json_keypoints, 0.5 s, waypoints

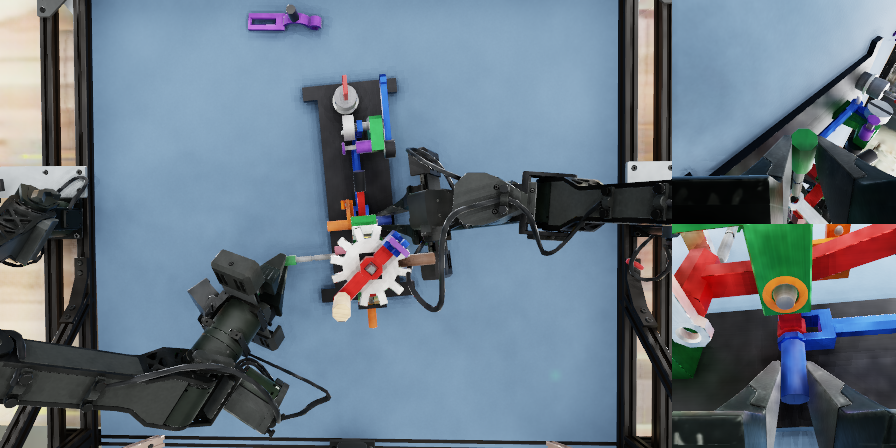R -5 -53 35, -14 85 -50, 99 10 -10, 14. L -69 103 73, 66 -43 -62, 70 6 71, 14. Camera 4 2 697, -2 3 -100, 0 -100 -3
{"right": {"points": [11.7, -155.5, 94.9, -21.3, -54.6, 36.5, 11.9, -51.3, 33.0]}, "left": {"points": [-147.9, 154.9, 146.5, -57.1, 103.9, 84.6, -80.8, 101.7, 60.8]}}

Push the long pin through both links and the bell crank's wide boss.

{"right": {"points": [17.2, -155.1, 95.4, -8.9, -53.7, 36.0, 10.9, -51.7, 34.1]}, "left": {"points": [-147.8, 155.0, 146.4, -61.8, 103.6, 79.7, -75.8, 102.3, 65.5]}}
